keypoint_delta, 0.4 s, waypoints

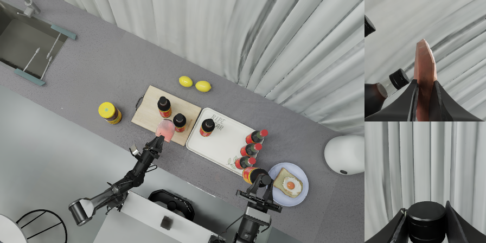R 267 856 -8, 35 -16 92, 94 0 -35, 30. L -92 1132 175, 53 -21 82, 38 -81 -45, 10. Camera 1418, 0 98 21, 100 0 0

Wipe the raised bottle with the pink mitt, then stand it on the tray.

R500500501528501489472501510 L552506484523516485526493481
